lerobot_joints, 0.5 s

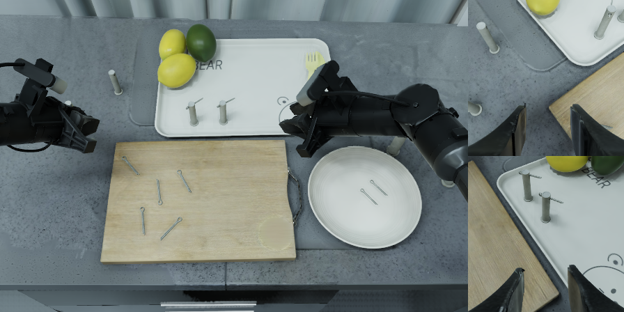R joints 13 103 -81 54 47 -79, 427 -71 122, 40 68 -62, 87 -48 3, 31. L joints 13 90 -73 -41 52 63, 408 274 130, 57 -37 -74, -54 -84 1, 29. Camera 5 11 705, 51 2 -86, 3 -100 -1
{"right_j1.pos": 13.3, "right_j2.pos": 102.7, "right_j3.pos": -81.4, "right_j4.pos": 53.9, "right_j5.pos": 46.7, "right_j6.pos": -79.1, "right_grip.pos": 31, "left_j1.pos": 13.1, "left_j2.pos": 89.7, "left_j3.pos": -72.8, "left_j4.pos": -40.7, "left_j5.pos": 51.8, "left_j6.pos": 63.0, "left_grip.pos": 29}

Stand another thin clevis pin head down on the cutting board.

{"right_j1.pos": 8.4, "right_j2.pos": 88.8, "right_j3.pos": -67.8, "right_j4.pos": 50.9, "right_j5.pos": 48.2, "right_j6.pos": -75.8, "right_grip.pos": 32, "left_j1.pos": 16.8, "left_j2.pos": 96.0, "left_j3.pos": -78.9, "left_j4.pos": -39.8, "left_j5.pos": 51.2, "left_j6.pos": 62.9, "left_grip.pos": 31}
